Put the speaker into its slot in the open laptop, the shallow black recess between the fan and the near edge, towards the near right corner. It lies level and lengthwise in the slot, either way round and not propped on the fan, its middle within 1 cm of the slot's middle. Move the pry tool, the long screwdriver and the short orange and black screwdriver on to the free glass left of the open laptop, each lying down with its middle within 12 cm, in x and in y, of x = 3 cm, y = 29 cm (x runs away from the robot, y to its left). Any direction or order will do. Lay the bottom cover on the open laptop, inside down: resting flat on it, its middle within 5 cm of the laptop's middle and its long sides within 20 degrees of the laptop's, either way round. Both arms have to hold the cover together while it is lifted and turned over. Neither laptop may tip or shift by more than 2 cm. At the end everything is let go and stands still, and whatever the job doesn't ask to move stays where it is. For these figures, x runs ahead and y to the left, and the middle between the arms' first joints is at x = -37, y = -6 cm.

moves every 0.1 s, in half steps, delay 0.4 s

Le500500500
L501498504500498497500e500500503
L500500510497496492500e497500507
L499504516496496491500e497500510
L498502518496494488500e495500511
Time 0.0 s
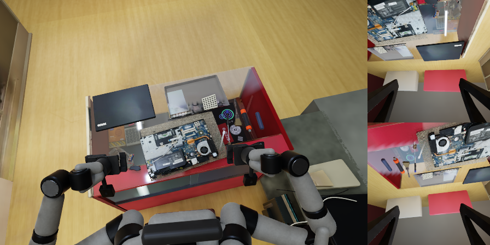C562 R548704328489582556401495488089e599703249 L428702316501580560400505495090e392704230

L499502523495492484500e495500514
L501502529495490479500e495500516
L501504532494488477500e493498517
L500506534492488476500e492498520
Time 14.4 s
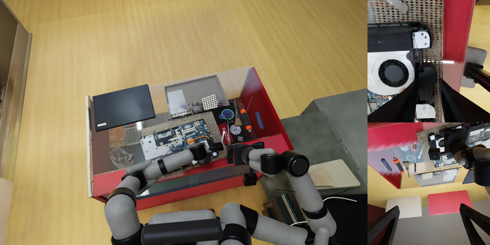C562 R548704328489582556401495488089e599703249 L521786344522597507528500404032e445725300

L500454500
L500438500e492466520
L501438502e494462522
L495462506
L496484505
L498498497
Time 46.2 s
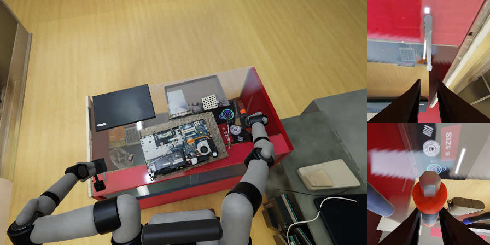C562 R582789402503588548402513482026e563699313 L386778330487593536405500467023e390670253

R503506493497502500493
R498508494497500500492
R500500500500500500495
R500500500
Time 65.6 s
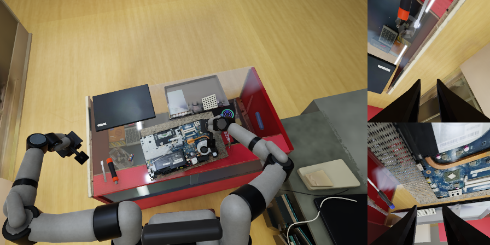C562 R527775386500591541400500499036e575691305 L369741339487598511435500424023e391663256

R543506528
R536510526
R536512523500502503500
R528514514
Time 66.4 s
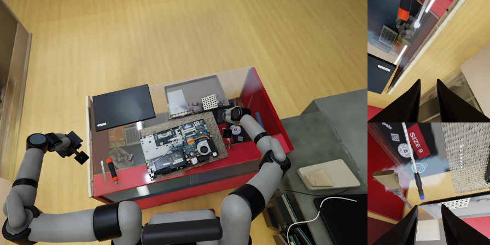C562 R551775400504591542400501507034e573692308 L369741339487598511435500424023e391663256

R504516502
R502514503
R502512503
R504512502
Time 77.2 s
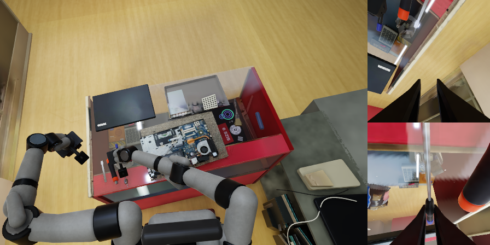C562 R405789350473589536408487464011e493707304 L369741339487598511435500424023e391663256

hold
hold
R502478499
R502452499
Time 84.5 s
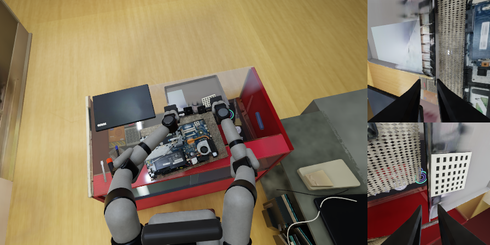C562 R539782420505590543476459588022e554718311 L479776403505589546521544413023e438712306

L506510505
L508512504
L505508504
L501506502
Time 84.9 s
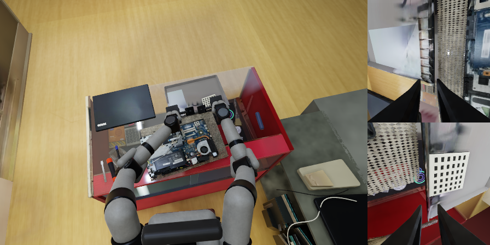C562 R539781421504590544476458588022e554718311 L481779404505589546522544413023e442713307

hold
L497504500
L497504500
L497504500
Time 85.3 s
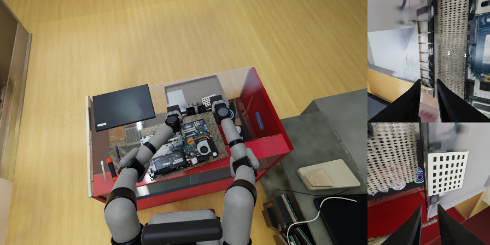C562 R539781421504589545476458587022e554718311 L483780405505589546522544413023e444713307

hold
hold
hold
R495512504 L497512502500498500500
R494524505 L495522504
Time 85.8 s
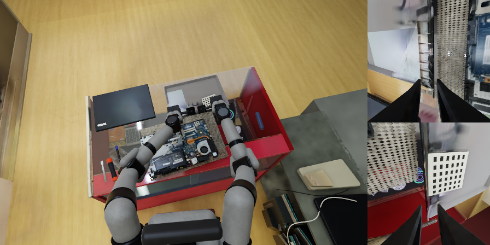C562 R539781421504589544476458587022e553718312 L483780405505589546522544413023e444714307

R489526505 L497526500499498498500
R486518508 L503520498
R490504507 L503510500
R491500504 L506508501
R494506502 L504508502
R496510501 L504510499
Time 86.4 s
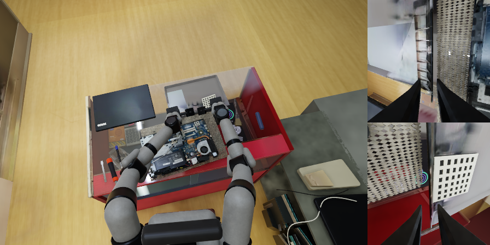C562 R539786421505590544476458588022e550717313 L481784406505589546523544413023e445714307

R496512501 L503512498
R497510502 L504510499
R495506504 L503510500
R492500503503500500477 L503504500500500500477
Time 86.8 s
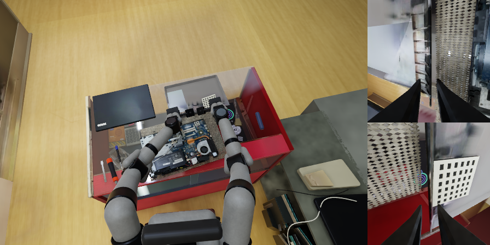C562 R538787422505589544476458587022e548716314 L481786406505588546523544413023e446715307

R493498500503500500477e502506496 L504500499500500500477
R496502498500500500490 L505502496497500500491
R496506495 L505502496497500500493
R499504498 L505502496499500498493
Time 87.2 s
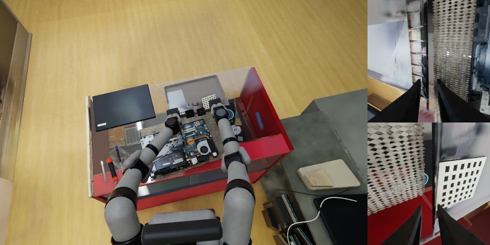C562 R539790422505589544477458588022e545715315 L481788406505589546523544413023e448716307

L505500496499500498493
R496502498 L505502496
R498502497 L505502496
L503500498
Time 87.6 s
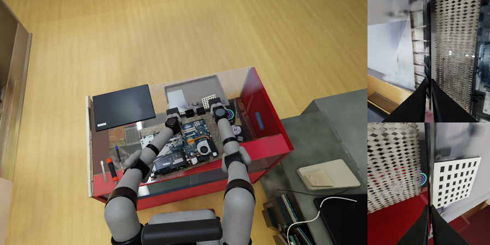C562 R538789423505589546476456587004e545715315 L481788406504588547523545414008e448716307

R499504498
hold
hold
hold
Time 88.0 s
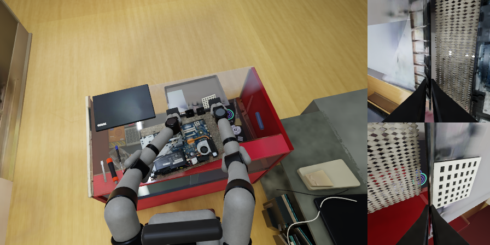C562 R538789423505589546476456587004e545715315 L481788406504588547523545414008e448716307

hold
R499484491504500502496 L503486490503500500494
R500470483507500503496 L503470483507500503494
R506460481510500503496 L505458484512502503494
R508454484512500503496 L507448490514502502494
R505448486512500503496 L503448490515500504494
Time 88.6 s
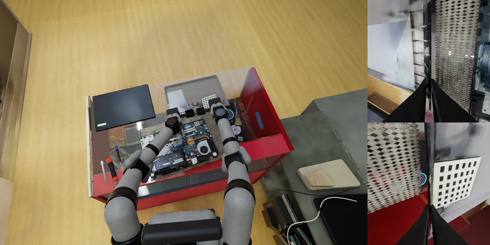C562 R538789423505589546476456587004e545715315 L481788406504588547523545414008e448716307

R504448485512500503496 L500448490515500504495
R502462496508500501496 L500464500512502503495
R500480503 L497478510508502504495
R499486506 L497486512505500504495
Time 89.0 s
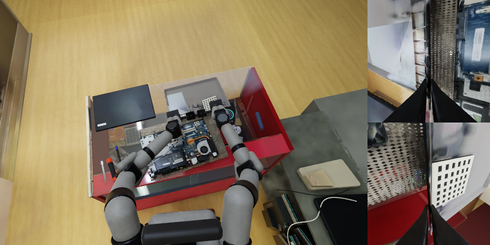C562 R539783417503586551477451584004e559720307 L482782400503586550523548416006e440717304

R500486507 L497486512507500503495
R500486507 L499484513507502503495
R499486506 L498486511507502503496
R499486506 L497488510
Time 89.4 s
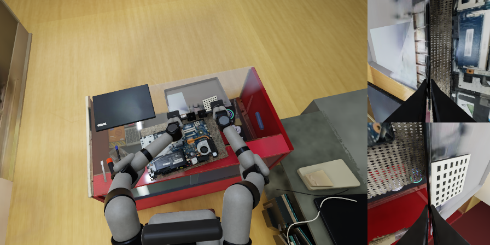C562 R539779415503585553477449583004e564721304 L482779398503585553523551417006e436717303

R499486506 L499490508
R498490504 L499494506
R498494504 L498496504
R498496501
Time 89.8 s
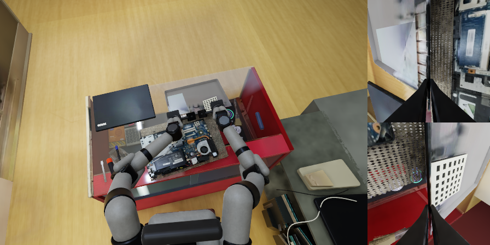C562 R539779415503585553478449583004e564721304 L482778399502584554523552418005e436717303

hold
hold
hold
hold
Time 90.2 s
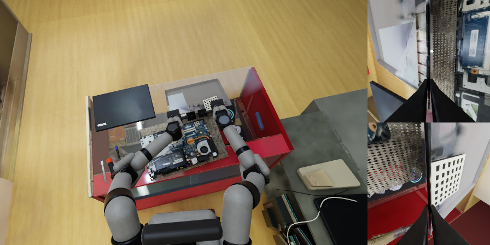C562 R539778416503584554478448582004e564721304 L482777399502584555522553418005e436717303

R494500472504502502496 L494500472503500500496
R488500442508502504496 L489500444507500503496
R488510429507500503496 L488506432506502501496
R492522424504502502496 L488520425503502500496
R491518423506502501496 L486514426506500501496
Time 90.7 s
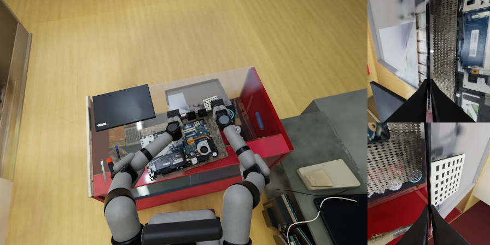C562 R539778416503584554478448582004e565721304 L482777399502584555522553418005e436717303

R492510431508502501496 L489506434506500501496
R491510433508502501496 L489506434506502501496
R488510429508502501496 L484506430506502501496
R489510434507502500496 L486508433506502501496
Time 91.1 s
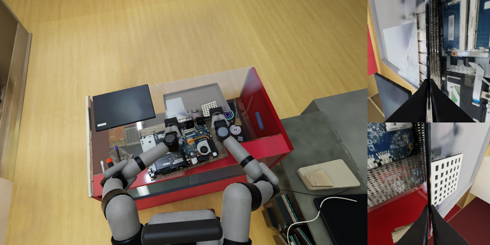C562 R536776403502580560480442579004e574724294 L479776387501579562519560423005e426720296

R488510432 L486510433
R486510429503502500496 L484506430500502500496
R486508436 L483504436
R483508436 L480508435499502498496
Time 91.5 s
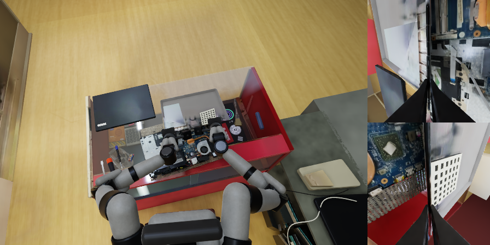C562 R533776391501577564482437576004e580726286 L476775376500576566518564426005e418722289

R481508432499502498496 L478508432
R480508435 L479508436497502500496
R480510435e506492491 L479510436
R478508432499502498496e505490494 L476508433497502500496
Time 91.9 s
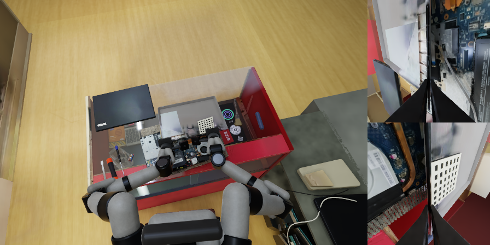C562 R529777376501575566483435574004e584726279 L472776362501574567517566427005e410721281

R478506439 L477508438
R481512447499502498496 L480514448496502498496
R485520452496502498496 L486524453495502496496
R487532462 L490534463493502497496
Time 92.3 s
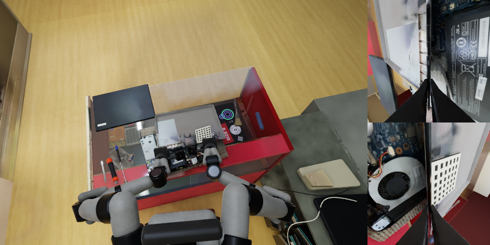C562 R526778365503576565485436575004e585726276 L468777351502575567516566426005e405720274

R493542470492500499496 L496542471492500499496e496498495
R496536478492500499514e494504502 L499534478492500499514e500498503
R498526484494500499512e498500504 L503522483492500499512
R500514493497500500509 L503510493494500499510
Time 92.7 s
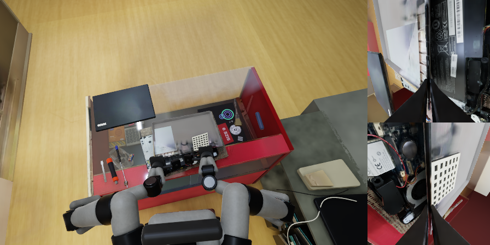C562 R521779354504576565484436575004e585726275 L464779340503575566515565425004e399717266

R504508499 L500510493
R506510498 L500510493
R506508498 L500510493
R504470499 L499472496
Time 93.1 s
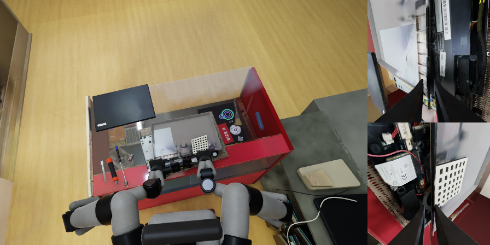C562 R519784350503578563484439577014e584727275 L463782338503576565515564425015e399717265

R503432498 L499434496
R500442503 L500440503
R504478505 L495480504
R505506494 L494508495
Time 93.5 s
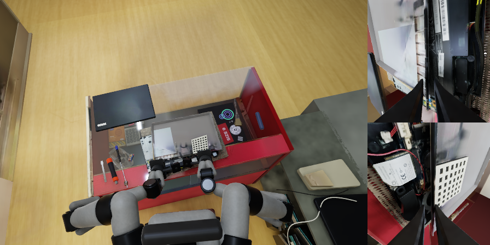C562 R520783350504578562484439578014e584726275 L464782337504577564516562423016e399716265

R504508492 L495508494
R503508493 L494508495
R503508493 L494508495
R504506495 L495506496
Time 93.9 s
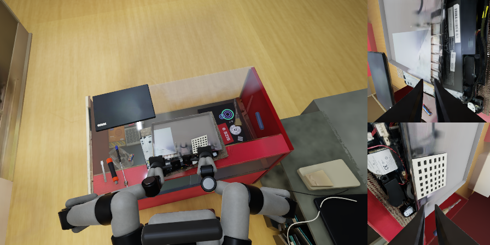C562 R519774351503577564484437576014e586722278 L464773338505576565516563424016e398712267

R502504496 L498504497
L498504497
hold
hold
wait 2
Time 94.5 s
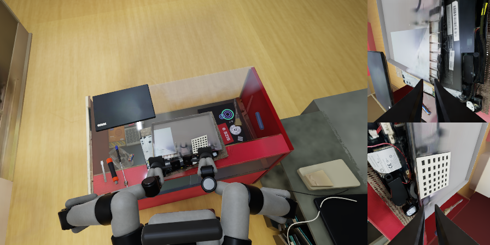C562 R520775351503578563484438577014e586722277 L464774338504577564516563424016e397712267

R511496515505488504500 L495494511506516498500
R520492528509474509500 L490490520510532497500
R528488529508468511507 L472488526514534502506
R524494520505468511507e547420493 L469482532515534504506
R524494520507468510507e535414504 L477484529514536502507e486428498
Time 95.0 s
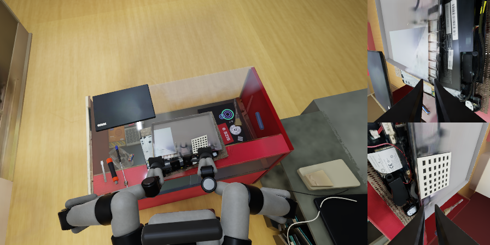C562 R520775351502578563483438577014e587721277 L464774337506577564515562423016e397711266

R528488532510468510500 L476484532516536501500e491436501
R535484541511470509505 L476480535517534500505
R529490533510470510500 L480480534517534500500
R527496530510468510500 L481488531517536500500
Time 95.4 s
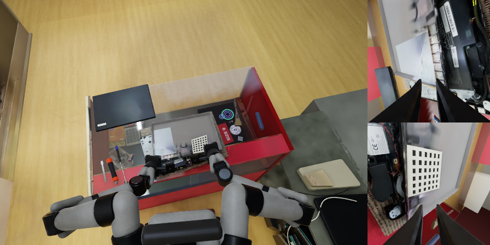C562 R524774356481574565473432569021e595711273 L462774341524572565496567426022e392700262

R526494533510470510500e499482513 L481492531516536498500
R525496534509470513500e495498516 L483494527514536499500
R520492538511468515500 L487494529516536498500
R516496535511468515500 L492498530515538497500
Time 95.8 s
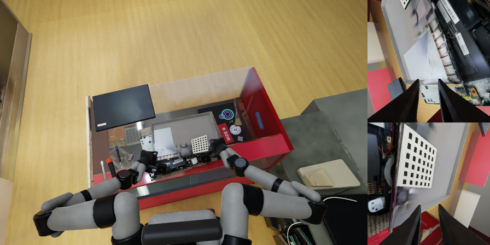C562 R529773362464568563464427558025e599700274 L458773345539567563481573434027e391691262

R516500535512470513500 L491502529515536497500
R512500533511472515500 L495504524515534497500
R506498528509476513500 L500504520512530496500
R503494525508480511500 L503506515508524497500
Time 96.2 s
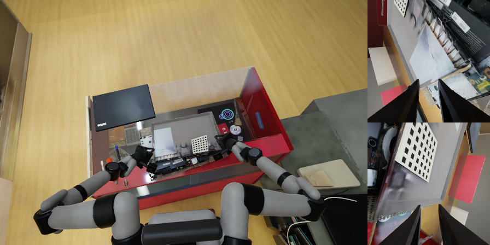C562 R536774369443561555457421543025e597701277 L453773350557561555464579450027e391692264

R497490517506488508500 L506500508505514496500
R497488517505492506500 L506496508505510496500
R498490514505490506500 L503498508505512496500
R503492518505490506500 L500500510506512498500e507530507
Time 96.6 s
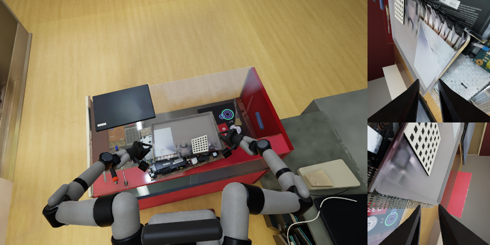C562 R540776373431554547456416532025e593710281 L450775354567557547456582464027e393697269

R501490514505490506500e473534517 L503500508506512498500e508532504
R498490514506490508500e472536516 L507506503503512498500
R495496511503490508500 L506506501502512496500
R494506502500492507500 L503498508505510496500
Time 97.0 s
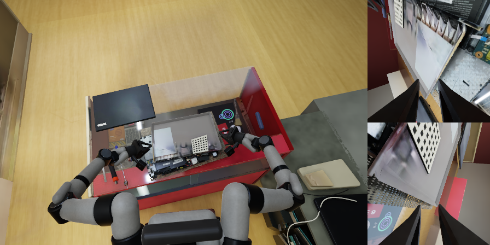C562 R542777376425551542456414526025e589715285 L449776356572555542453583471027e395701272

R492492506504496505500 L505494506503506498500
R494482509e493512500 L507494503e502514496
R497484507e496510498 L507494503e501512494
R494494502 L506498498
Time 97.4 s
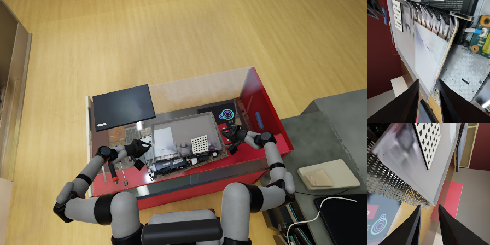C562 R543778378421548538457412522025e584719289 L448777357575554538451584476027e396706273

R488502494 L510500493
R497494502 L504494502
R502494503 L502494503
L500496503
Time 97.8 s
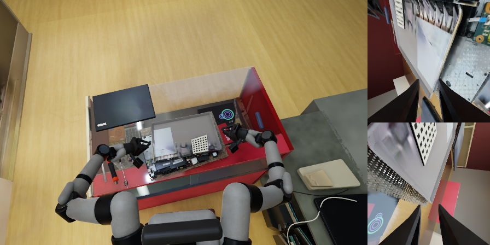C562 R544776380420546539458411520025e582721290 L447776358576553538452585478027e396708274

hold
hold
hold
hold
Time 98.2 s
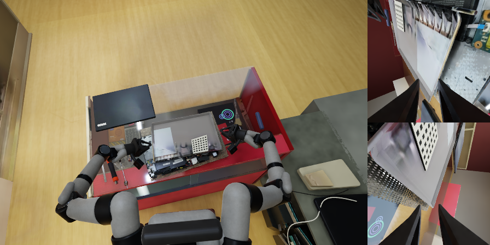C562 R542776379420546538458411520025e582721290 L448776358576553537452585478027e397708274

R493522497 L504520499
R488544497498498501500 L506540501
R482554496 L509550499
R479546498498498501500e457534516 L509544499e515546494
R484520502e467528509 L506522501e509538489
R480506500 L512514499
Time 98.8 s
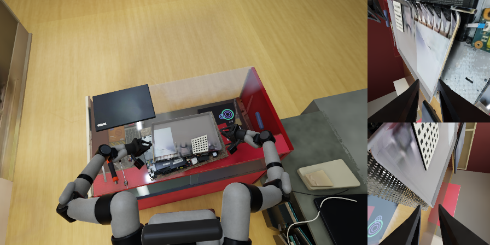C562 R542778379420547537457412519025e581722290 L449778358576553537451585479027e397709274

R475504493 L523510498
R475504493 L525502504
R480500497e489524485 L521500505
R486500498e486524488 L516500505e504518492
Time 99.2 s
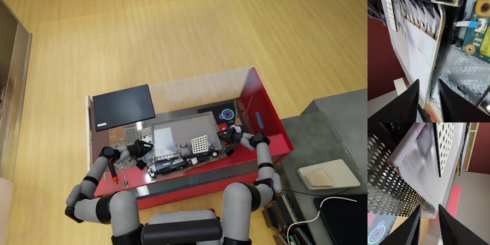C562 R539786379419547536457412519025e574728292 L450784359577552538452585479027e400717274

R489502495 L508502504e505520489
R483504493 L509504499
R486502495 L510506497
R486498498 L513502501
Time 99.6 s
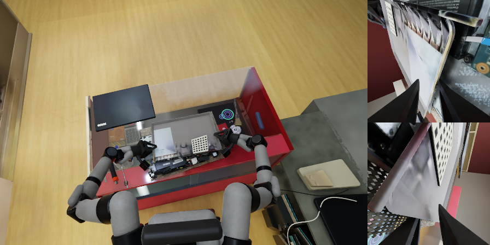C562 R536786378419546537458411519025e574731290 L454785359577553537452585479027e401718274

R486498498e488514494 L512500503
R487496499e486514495 L514498502
R487496499500498503495 L511498502502498499495
R489498498500498503495 L508498501502498499495e504510495
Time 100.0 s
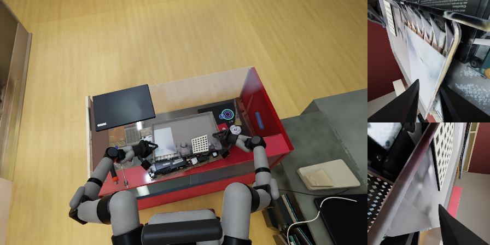C562 R533787377419547536457412520025e573733288 L456785359576553537452585478027e402721273

R492500499501498502495 L507498500500500497490
R492500499500498500505 L507498500500502497490
R493502497 L508496501500502497490
R493502497 L506496501499500498493
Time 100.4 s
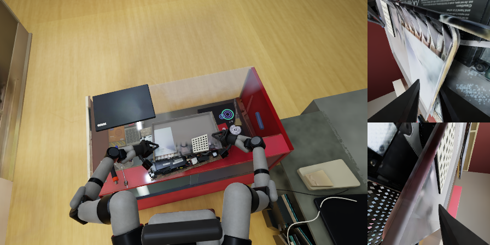C562 R532786377420547537458412520025e572735287 L457786359576553538451584479024e402721273

R495506496 L504496502499500498495
R495506496 L506498501500500497495
R494504495 L506498501502500499505
R492504496 L503498500
